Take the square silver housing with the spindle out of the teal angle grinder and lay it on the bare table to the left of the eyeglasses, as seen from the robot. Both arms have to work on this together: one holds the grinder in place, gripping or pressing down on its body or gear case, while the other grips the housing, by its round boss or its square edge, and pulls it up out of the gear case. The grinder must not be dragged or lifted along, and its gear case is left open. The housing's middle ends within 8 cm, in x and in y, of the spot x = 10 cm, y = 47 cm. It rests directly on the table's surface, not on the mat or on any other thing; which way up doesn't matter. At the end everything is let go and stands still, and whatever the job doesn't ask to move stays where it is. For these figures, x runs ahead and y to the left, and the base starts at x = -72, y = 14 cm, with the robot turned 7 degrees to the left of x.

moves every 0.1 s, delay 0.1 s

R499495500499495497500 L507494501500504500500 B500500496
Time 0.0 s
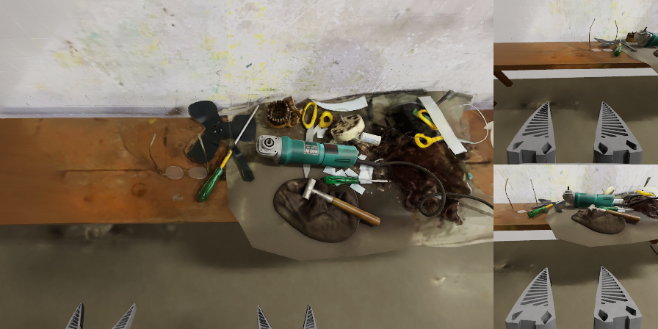C570 R527689218490567573599509505119e524625077 L419682227498564576600503500119e405625078 E500533

R497490501499491495500 L513488503500507500500
R499483503499486492500 L520481505499511500491
R499480503499483490500 L525477505499513500492
R501475504499480487493 L529471507499516501487
R501472505498477486493 L533468508499518501492
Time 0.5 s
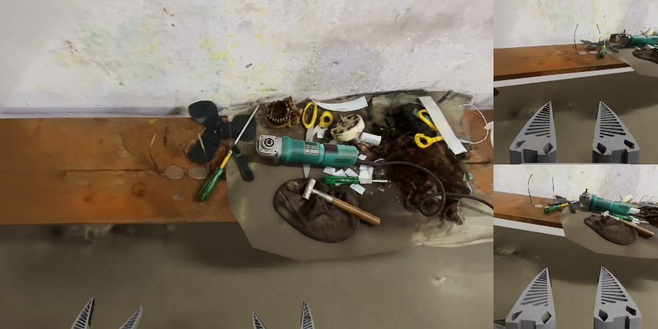C570 R523683217481570568596499527117e534625080 L430675228511566575598502483108e400622083 E500533

R503469507498477485493 L532466509500518501487
R505468509499477485500 L532466509500518501493
R503467510499477485495 L533467509499518501488
R503466512500477485500 L532468510499518501492
R502465514500477485494 L532469511500518501487
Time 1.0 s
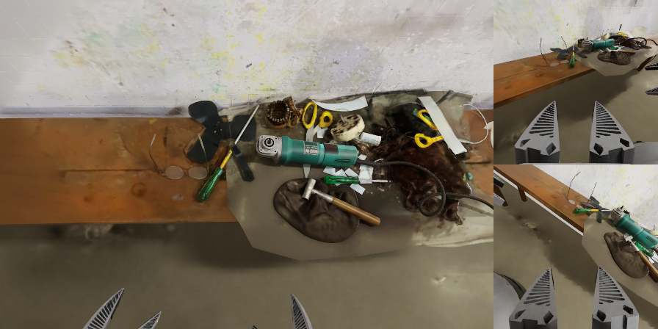C570 R520671217471580553570480569105e559613094 L452659231537567564586502449084e389610100 E500533

R502466515500476485500 L532469511500518501492
R501464518500476486494 L534468512500518501487
R500463519500477486500 L534467513500518500492
R498466518501480488500 L530470513500515500490
R496470517501483491500 L525473512501513500495
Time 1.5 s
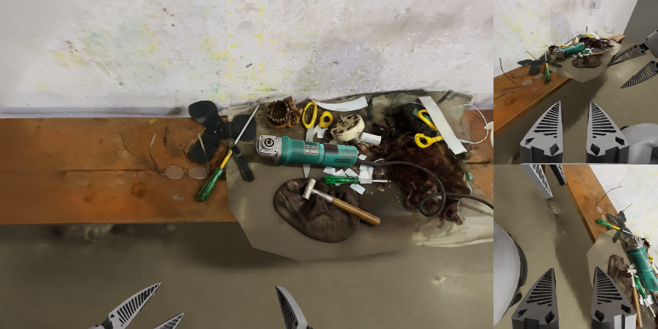C570 R519658221472588538530471591097e569598109 L470647233554569548566501425064e386594116 E500533

R497479513500487493500 L521480509501510500494
R496483511501490495500 L516484507501508500500
R497489507501495497500 L510491504500504500500
R499495503 L504495503
L502499500
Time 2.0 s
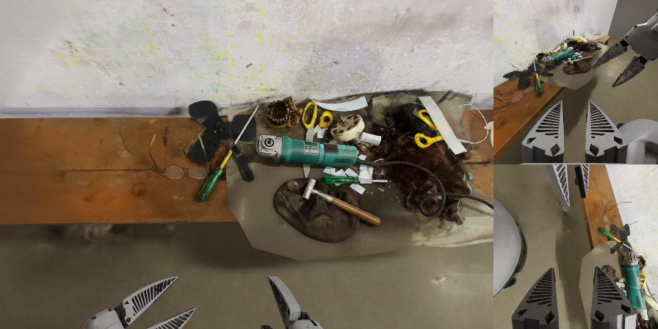C570 R519652225474590534514469594097e569591116 L477641235559569543557502418058e389586124 E500533

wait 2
B504498500
B509496500
B513494500
B517492500
B519490500
B520490501
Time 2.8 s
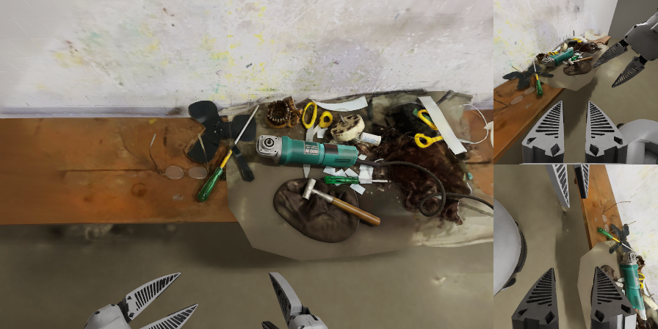C570 R520652227475591534514469594097e569590119 L478641237559569542557502418058e390586127 E500533

B520490501
B520490500
B520490500
B520490500
B520490500
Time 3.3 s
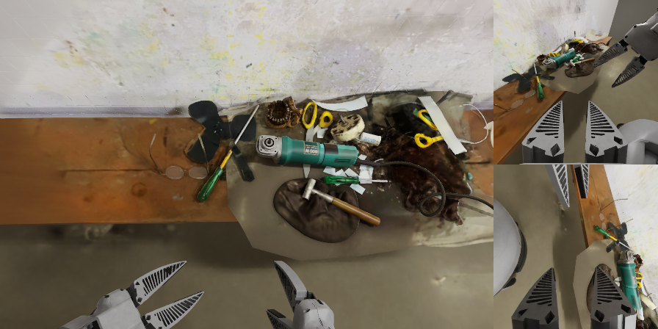C570 R523652234475591534514469594097e572590125 L481641243559569542557502418058e392586133 E500533

B520490500
B520490501
B520490501
B520490500
B520490500
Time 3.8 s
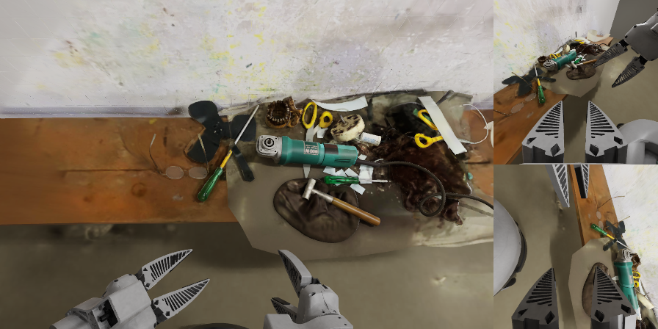C570 R525652239475591534514469594097e575590131 L483641249559569542557502418058e395586139 E500533

B520490500
B520490501
B520490500
B520489500
B520489500
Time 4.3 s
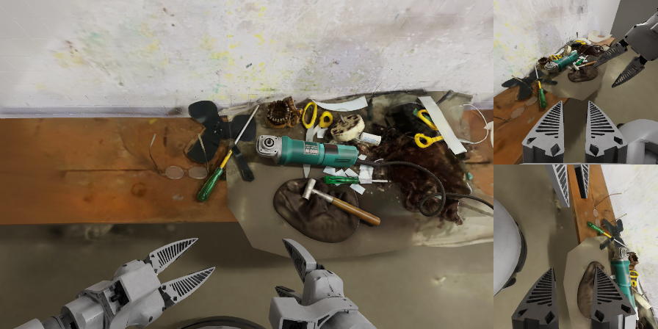C570 R528652245475591534514469594097e577590136 L486641255559569542557502418058e398586144 E500533

B520489501
B520490501
B520490500
B520490500
B520490500
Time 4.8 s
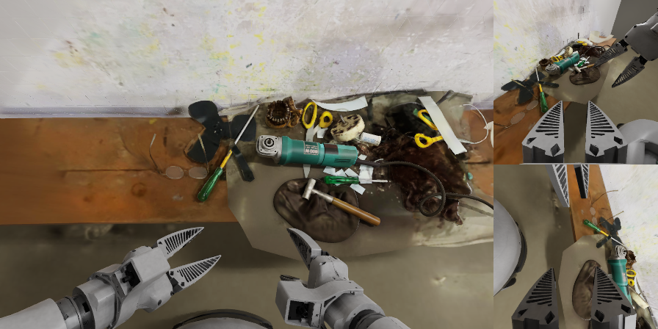C570 R530652250475591534514469594097e580590142 L489641260559569542557502418058e400586150 E500533

B520490500
B520490500
B520490501
B520490501
B520490500
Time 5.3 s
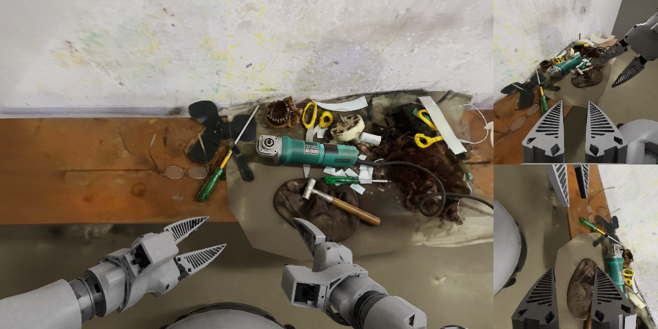C570 R533652257475591534514469594097e583590148 L491641266559569542557502418058e403586156 E500533

B520490500
B520490500
B520490500
B520490500
B520490501
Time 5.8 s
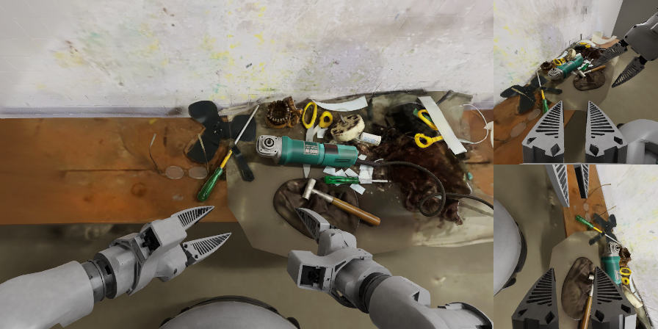C570 R536652262475591534514469594097e585590154 L494641272559569542557502418058e406586162 E500533

B520490501
B520490500
B520490500
B520490501
B520490501
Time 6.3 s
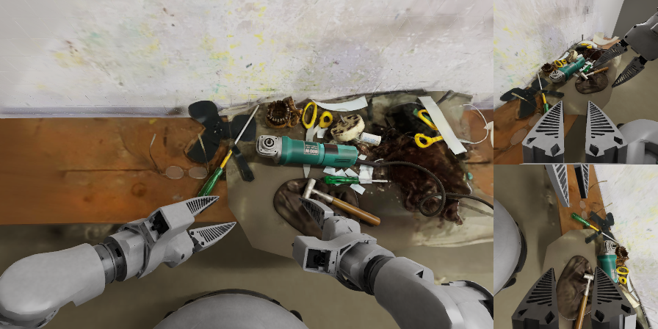C570 R538652268475591534514469594097e588590159 L497641278559569542557502418058e408586167 E500533

B520490501
B520490500
B520489500
B520489500
B520489501
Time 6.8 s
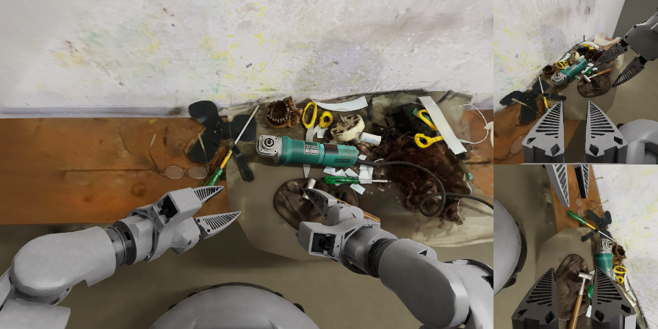C570 R541652274475591534514469594097e591590165 L499641283559569542557502418058e411586173 E500533

B520490501
B520490501
B520490501
B520490501
B520490500
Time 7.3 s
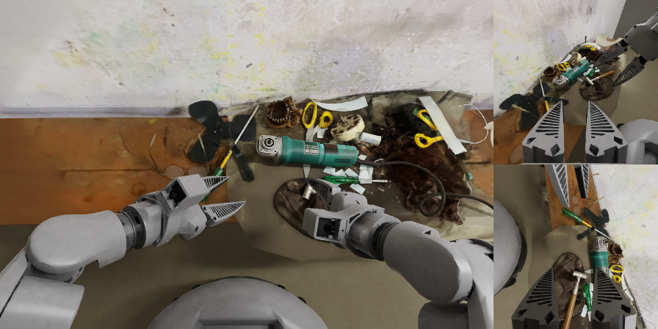C570 R543652280474591534514469594097e593590171 L502641289558569542557502418058e414586179 E500533

B520490500
B520490500
B520490500
B520490501
B520490501
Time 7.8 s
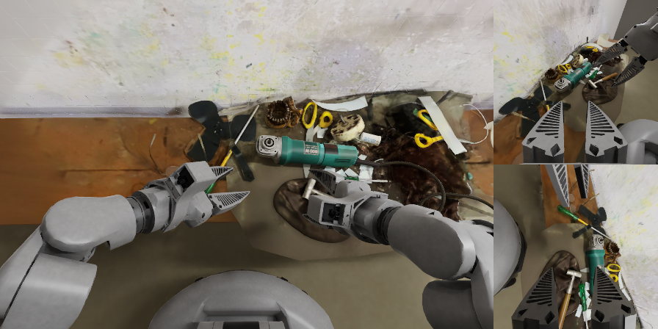C570 R546652285474591534514469594097e596590177 L504641295558569543557502418058e416586184 E500533

B520490501
B520490500
B520490500
B520490501
B520490501
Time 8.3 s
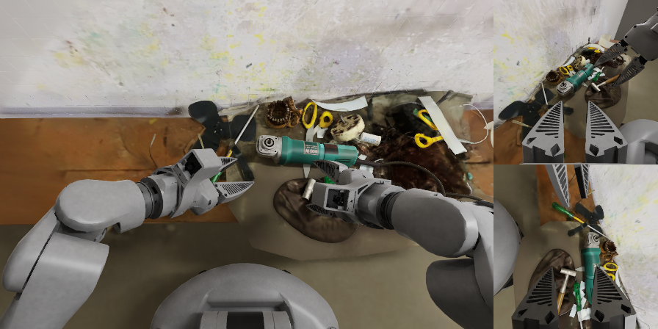C570 R548652291474591534514469594097e598590182 L506641300558569543557502418058e418586189 E500533

B520490501
B520490501
B520490500
B520490500
B520490501
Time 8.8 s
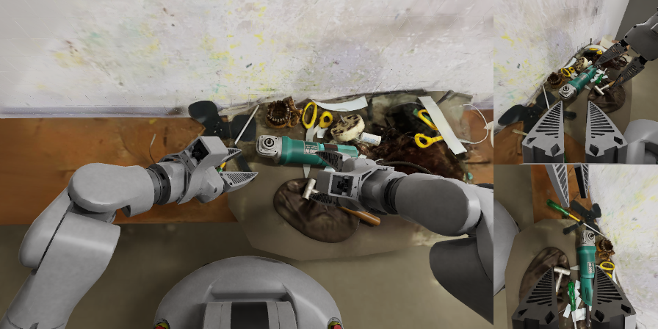C570 R551652296474591534514469594097e601590188 L509641306558569543558502418058e421586195 E500533

B520490501
B520490501
B520489500
B520489500
B520489501
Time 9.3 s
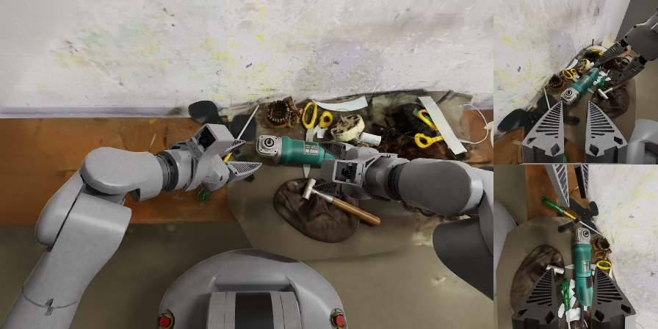C570 R553652302474591534514469594097e603590194 L511641312558569543558502418058e424586201 E500533

B520490501
B520490500
B520490500
B515492500
B511494500
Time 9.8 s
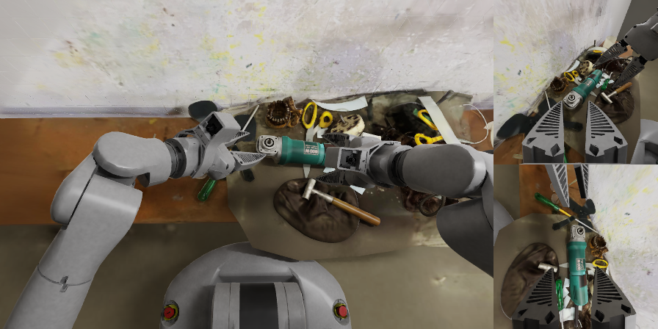C570 R556652308474591534514469594097e606590199 L514641317558569543558502418058e426586206 E500533

B506496500
hold
hold
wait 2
R498510505 L503506504499498501500
R496520510500499500500 L507512507498497502500
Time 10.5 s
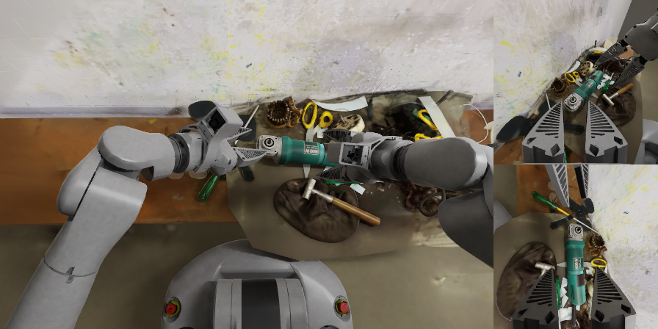C570 R557652310474591534514469594097e606591202 L515641319558569543558502418058e428585209 E500533

R492530515500497500500 L511520511497494504500
R490535517500497500500 L513523514496493506500
R489534517 L516524513496493506500
R487532516 L515522515496493505500
R489525513 L513520511497495504500
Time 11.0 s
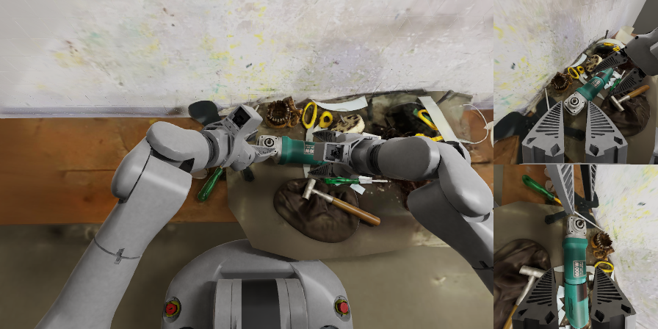C570 R554668317474591533512469594097e597593205 L521651325548576544566502425058e439583214 E500533

R490519510 L510515508498497502500
R493513508 L507511507
R494510506 L504509506
R496505505501499500460 L502507505
R497501503501499500460 L501506504
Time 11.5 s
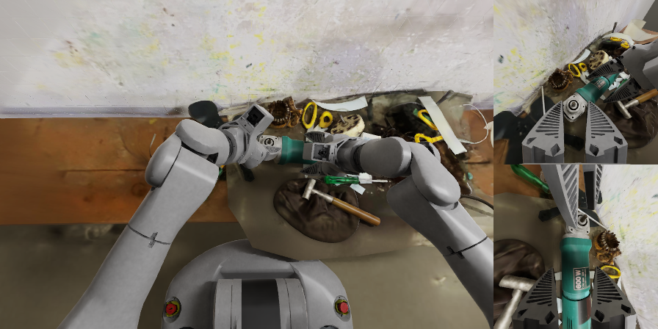C570 R551676321474591533511469595078e589595207 L525658328545578543569501427058e448580218 E500533

R499499502500500500475 L499503503
R499500500500500501487 L499501503
R499500500500499500486 L498501503
R499500500500499500487 L498501502
L498501502
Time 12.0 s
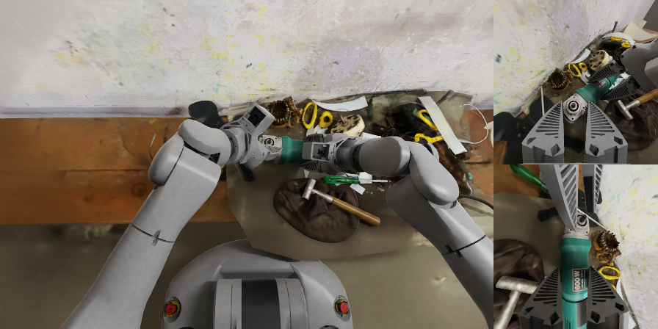C570 R551676321474591533511469594066e589594207 L526659329545578543569501427058e449580218 E500533

L498501502
L499501501
hold
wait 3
L500504502
L500508504
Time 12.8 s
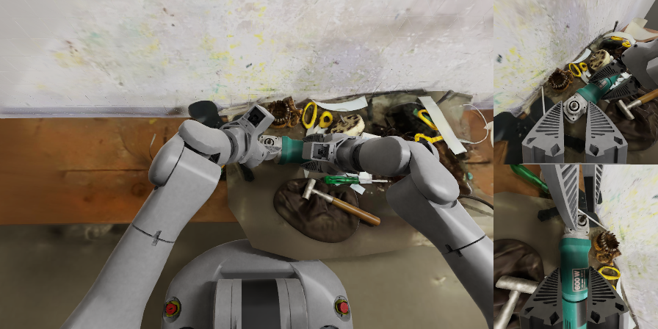C570 R551676321473591533511469594066e589594208 L525660329544578544569502427058e450579218 E500533

L501507504
L502503503
L502501502500500500460
L501500501500500500460
L500499501500500500478
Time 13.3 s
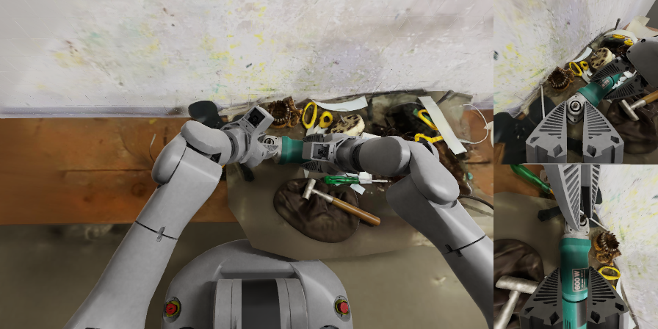C570 R551676321474591533511469594066e589594208 L525662330544578544569501427041e451578219 E500533

L500499501500500500479
L500499501500500500479
L500497501
L500496500
L500494500
L501492501
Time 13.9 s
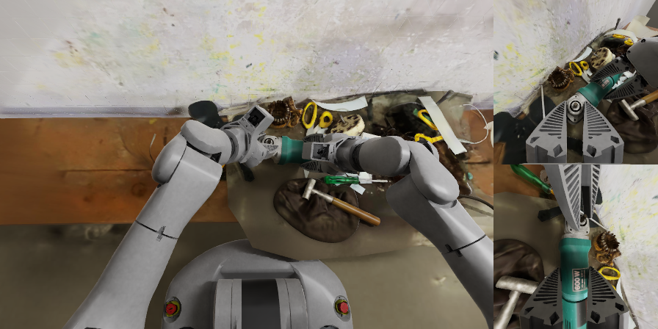C570 R550676321473591533510469595066e589594208 L525662330544579543569501427041e451578219 E500533

L501487501
L502483501
L501480500
L500477500
L500477500
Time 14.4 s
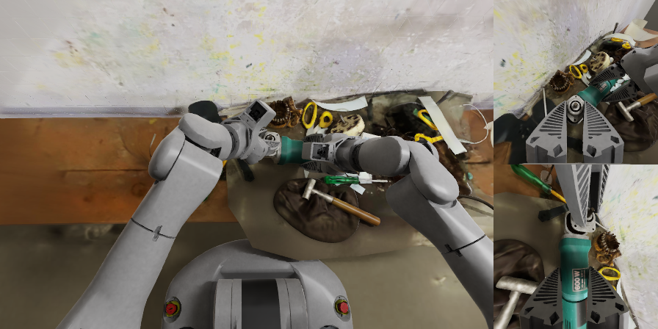C570 R550676321473591533510469595066e589594208 L526654330544578544568502427041e450577219 E500533

L500480500
L500488500
L500494500
L500498500
hold
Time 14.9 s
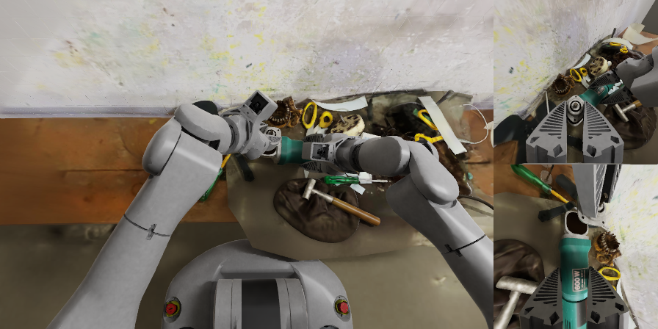C570 R550676321473591533510469595066e589594208 L525650331544578544569502427041e449576220 E500533

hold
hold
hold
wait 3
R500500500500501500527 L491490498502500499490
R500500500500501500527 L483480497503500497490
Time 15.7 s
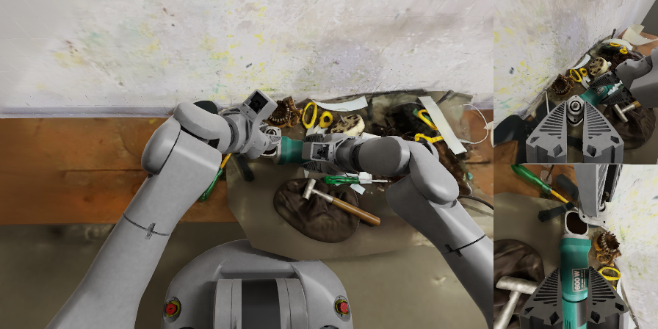C570 R550676321473591533511469595069e589594208 L525648331545578544569502427039e447576219 E500533

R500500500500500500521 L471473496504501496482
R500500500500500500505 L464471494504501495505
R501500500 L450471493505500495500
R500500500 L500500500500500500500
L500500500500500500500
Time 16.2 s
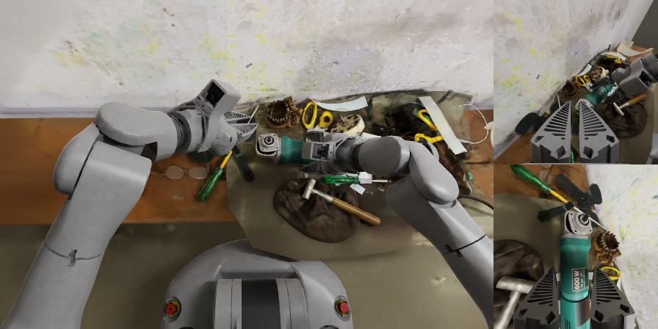C570 R550676321474591533511469595091e589594208 L510636330549572549569502428017e432581213 E500533

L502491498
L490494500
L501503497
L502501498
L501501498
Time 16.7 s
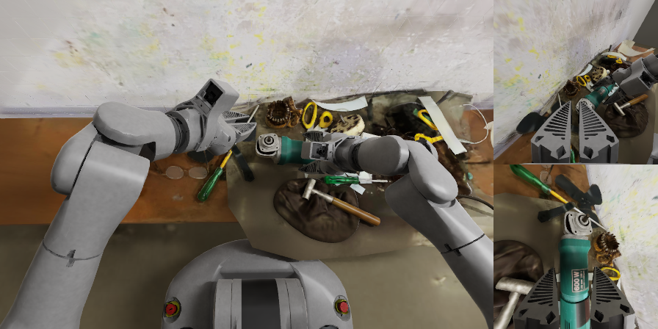C570 R550676321473591533511469595091e589594208 L511633329551571550569502427017e432581213 E500533

L501501499
hold
hold
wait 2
R501500500500500500461 L505509499499500501521
R501500500500500500461 L510517497498500502521
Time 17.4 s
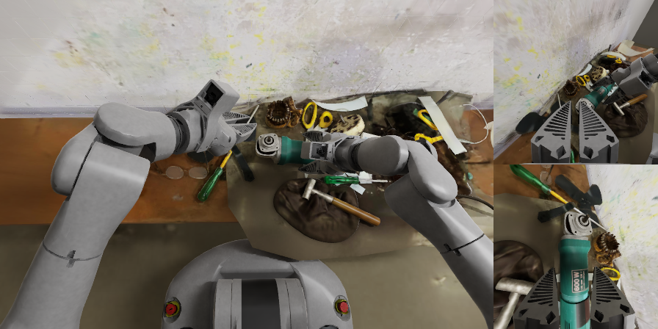C570 R550676321473591533511469595074e589594208 L512635329551571549568501427026e433581213 E500533

R501500500500500500478 L515525497497499503533
R501500501500500500487 L516530498497499504523
R501500500500500500487 L518533498497499505513
R501500500500500500487 L518533499497499505500
L516526502498500503500
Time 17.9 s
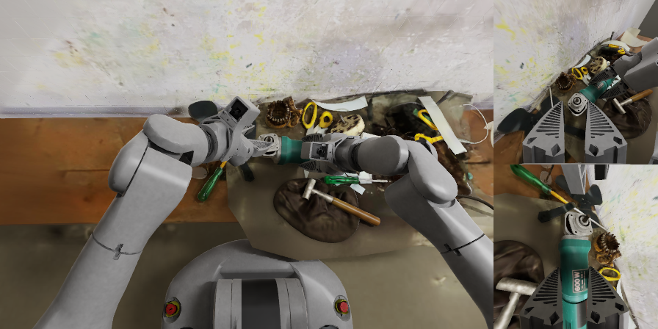C570 R550676321473591532511469595066e589594208 L519649327546577545569501428056e440582215 E500533

L512519505
L507513508
L505511507
L502507506
L501505505
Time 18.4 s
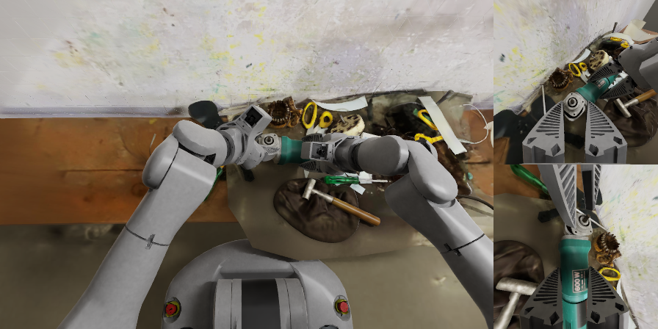C570 R550676321473591532511469595066e589594208 L524658328545578543569500427056e448581217 E500533

L500502505
L499500504
L498499504
L498499503
L498499503
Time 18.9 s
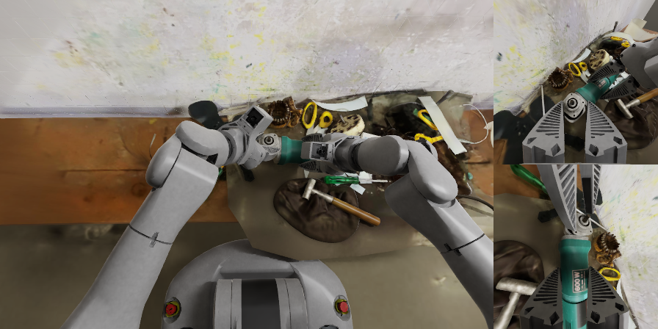C570 R550676321473591532511469595066e589594208 L525659328545578543569500427056e449580217 E500533

L498499503
L499499502
hold
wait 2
L502502504498500498500
L504504507496500496500
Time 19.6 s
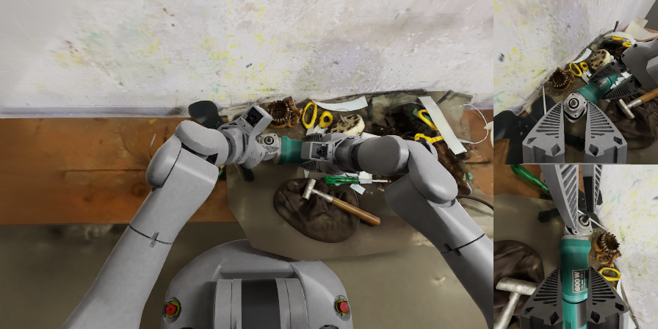C570 R550676321473591532511469595066e589594208 L524660330545578544569501428056e450579218 E500533

L505502506496500496500
L505499504498500497500
L504498501e503495502
L503499499
hold
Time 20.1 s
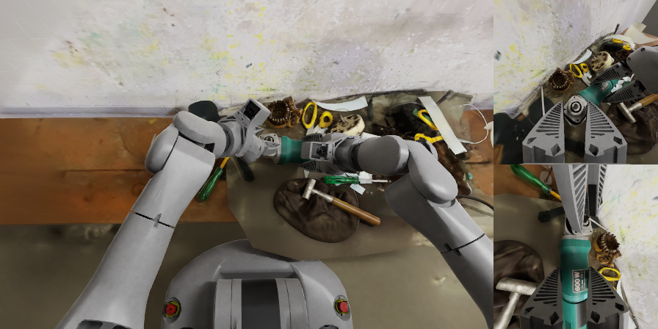C570 R550676321473591532510469595066e589594208 L525660332548578541569496428056e453573221 E500533

hold
hold
L500500499500500499462
L500500500500500500462
L500501499500500500479
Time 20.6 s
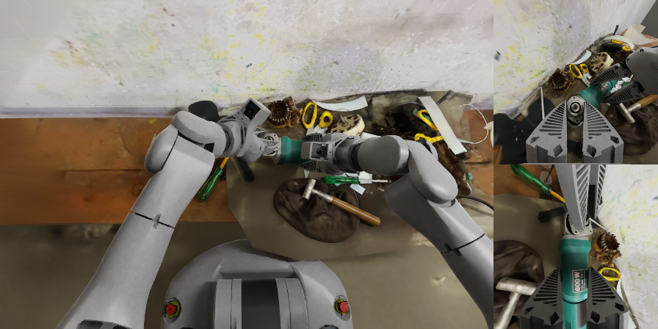C570 R550676321473591532510469595066e589594208 L525660332548577541569496427039e453573221 E500533

L500502499500500500482
L499502499500500500482
L499501499499499500482
L500500499
L500498499
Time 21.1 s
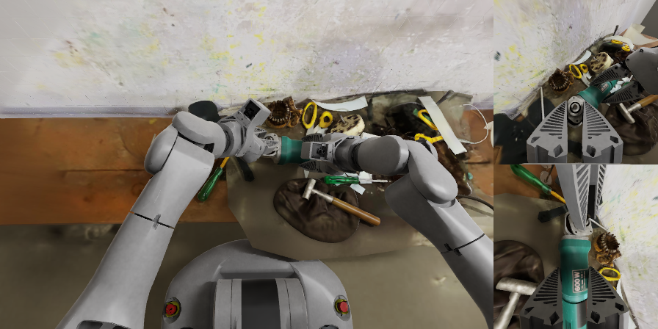C570 R550676321473591532510469595066e589594208 L525660332548577541569496428037e453573221 E500533

L500495500
L500492500
L500486500501500501490
L500482501
L499480501502500502490
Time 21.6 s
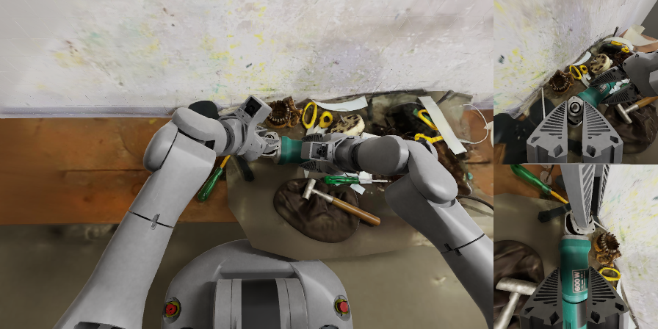C570 R550676321473591532510469595066e589594208 L526656332547578541569496428037e452574220 E500533

L499479500502500503490
L500482500503501503490
L499487501502500503490
L499493501
L500496501
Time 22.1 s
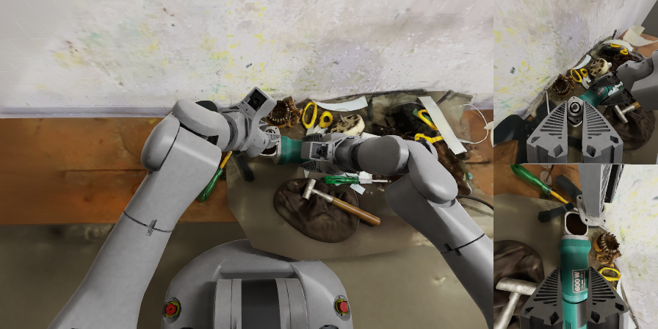C570 R550676321473591532510469595066e589594208 L525649331544579543569501428037e450574220 E500533

L501497501
hold
hold
hold
R500500500500500500528 L491490500502501499490
R500500500500500500528 L482481498503501497490
